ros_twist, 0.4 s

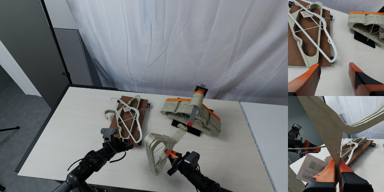R 188 -59 238, 67 74 -7, 67 -65 -36, 4. L 240 156 203, 69 -38 -62, -14 -91 39, 50. Camera -95 46 946, 66 4 -75, 9 -100 2

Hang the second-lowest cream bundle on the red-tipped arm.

right_twist: {linear: {x: 0.032, y: -0.073, z: -0.027}, angular: {x: -0.57, y: -0.43, z: -0.20}}
right_gripper: {position: 0.000}
left_twist: {linear: {x: 0.012, y: 0.042, z: -0.079}, angular: {x: 0.21, y: -0.02, z: 0.04}}
left_gripper: {position: 0.050}
